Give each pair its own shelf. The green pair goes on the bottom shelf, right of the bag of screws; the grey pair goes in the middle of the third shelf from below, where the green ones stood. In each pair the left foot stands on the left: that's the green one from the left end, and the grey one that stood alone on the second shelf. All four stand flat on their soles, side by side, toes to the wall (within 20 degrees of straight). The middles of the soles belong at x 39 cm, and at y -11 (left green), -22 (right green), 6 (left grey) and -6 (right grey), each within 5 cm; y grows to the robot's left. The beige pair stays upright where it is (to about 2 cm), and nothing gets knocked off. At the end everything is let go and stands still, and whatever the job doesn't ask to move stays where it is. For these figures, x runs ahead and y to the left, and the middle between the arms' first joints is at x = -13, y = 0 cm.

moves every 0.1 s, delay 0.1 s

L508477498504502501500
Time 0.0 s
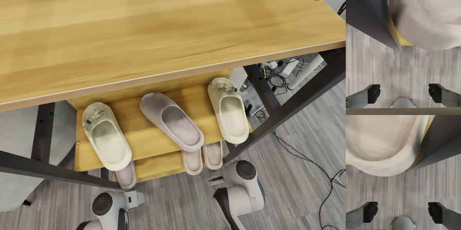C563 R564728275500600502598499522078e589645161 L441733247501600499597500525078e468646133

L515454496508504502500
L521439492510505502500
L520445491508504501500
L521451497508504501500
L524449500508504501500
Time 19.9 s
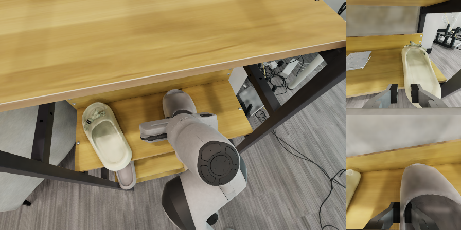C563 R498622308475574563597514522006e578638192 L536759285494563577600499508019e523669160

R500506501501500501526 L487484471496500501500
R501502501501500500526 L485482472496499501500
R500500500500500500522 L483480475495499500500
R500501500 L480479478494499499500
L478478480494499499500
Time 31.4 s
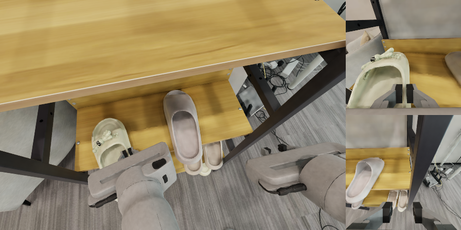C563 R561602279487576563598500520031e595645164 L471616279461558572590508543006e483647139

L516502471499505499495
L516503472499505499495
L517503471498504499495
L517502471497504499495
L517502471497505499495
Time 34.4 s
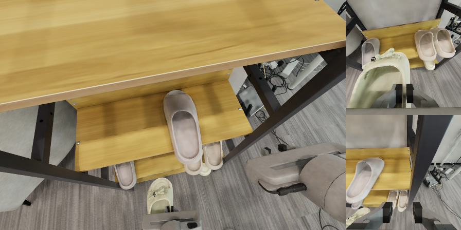C563 R561602279487576563598500520031e595645164 L498687245490583554599507507006e468667105

L506533502
L507533503499501500495
L508534504499502500495
L508534503
L508532504
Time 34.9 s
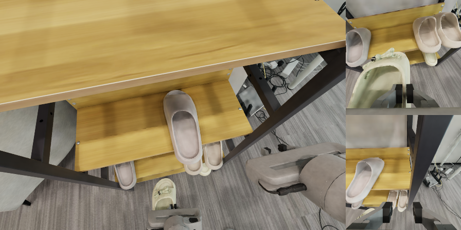C563 R561602279487576563598500520031e595645164 L501705247491585552600507505006e467665107

L509533503501501499495
L510534503
L509534504502501500495
L510533504
L510532504
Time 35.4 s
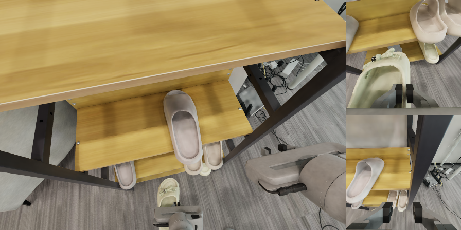C563 R561602279487576563598500520031e595645164 L505722248492584554600507503006e469660113

L509533505501500500495
L510533505502501500495
L509533505
L510531509503500500495
L513529514505500500495
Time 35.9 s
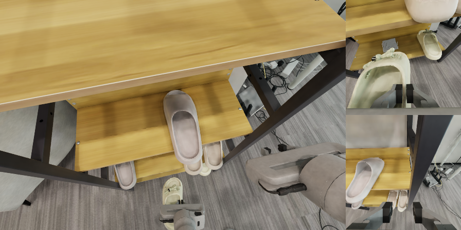C563 R561602279487576563598500520031e595645164 L510739251493582556600507503006e478653124

L513529515505500500495
L513525519506500500495
L515521524508500501495
L516521525508500501495
L515520526508499501495
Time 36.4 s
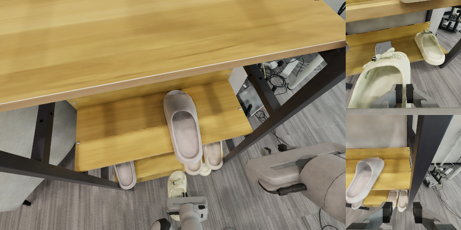C563 R561602279487576563598500520031e595645164 L516751262492574566600507504006e498654140

L515518527508499500495
L514518526508499501495
L513516528507500500495
L511514531506500500495
L506509520503500500495
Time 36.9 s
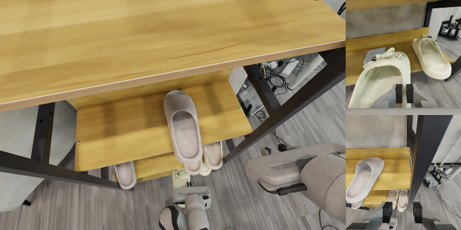C563 R561602279487576563598500520031e595645164 L522759276491565576600507506006e518665153

L506507520503500500495
L507506523504500500495
L507510534504499500495
L506510535503499500495
L506506530502500500495
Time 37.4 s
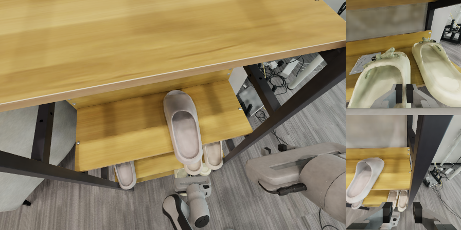C563 R561602279487576563598500520031e595645164 L525763291490560579599508507006e527674165

L504506527502499500495
L503506526
L502504523
L502502517501500499495
L502502512
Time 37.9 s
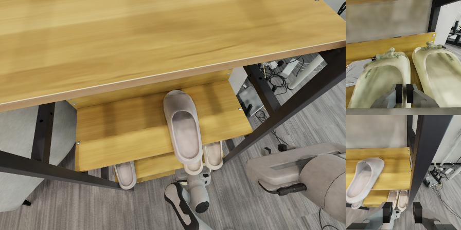C563 R561602279487576563598500520031e595645164 L525765303489558580599507509006e530679176

L503504510
L502503510
L501502509
L502502507500500500495
L503502504
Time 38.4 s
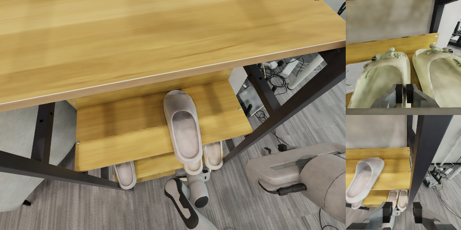C563 R561602279487576563598500520031e595645164 L525766308489558581599507509006e531681180

L502503503
L501505503
L501506504
L502504503500500500516
L502502500500500500516
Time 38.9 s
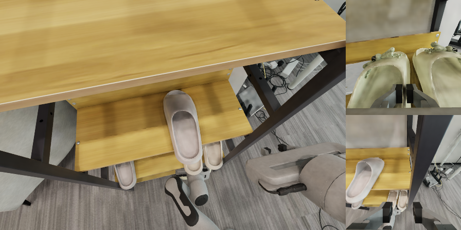C563 R561602279487576563598500520031e595645164 L525768310488558581599507509006e531683182

L502501499500500500515
L502501499
L502501499
hold
L502500499
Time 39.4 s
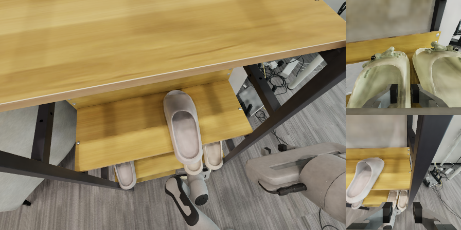C563 R561602279487576563598500520031e595645164 L525768310488558581599507509020e531683181

hold
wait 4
L501493487
L502486474
L502484463499500499500
L500487463498500498500
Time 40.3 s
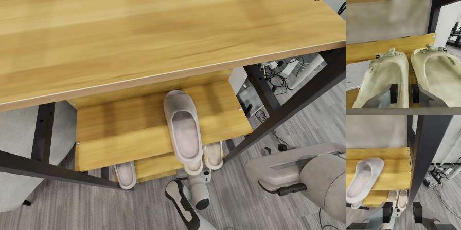C563 R561602279487576563598500520031e595645164 L527764301489558581599507509020e530679174

L497491467497500498500
L496492467497501497500
L497491465496501497500
L496490465496501497500
L493488467496500498500
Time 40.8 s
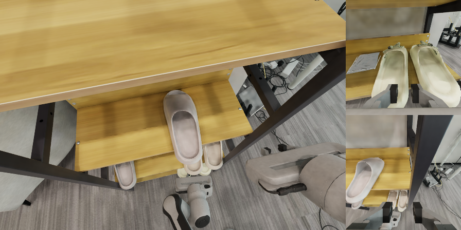C563 R561602279487576563598500520031e595645164 L526759283493562578600502508020e522668159

L490486469496500498500
L484481468494498499500
L479477467492498499500
L474470465490497499500
L470467464489497499500
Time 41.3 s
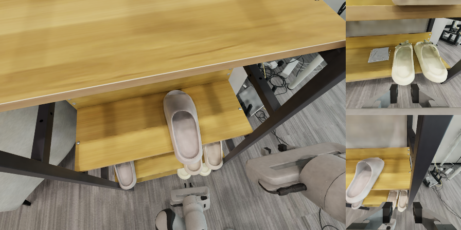C563 R561602279487576563598500520031e595645164 L517748268492570571599500511020e503657142

L467462468491495499505
L465458472493495499505e445508439
L463455482496494500519
L464457492499494501517
L464457501501493502522
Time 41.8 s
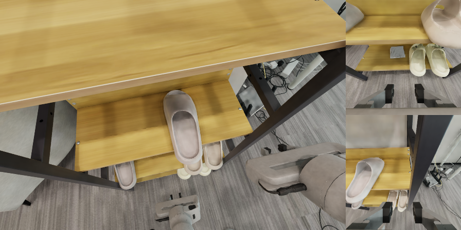C563 R561602279487576563598500520031e595645164 L499726257486577563598500522042e482658118

L465457503501493501514
L464457506501493501524
L462459510502493501515
L466471515503494501515
L472482518503495501506
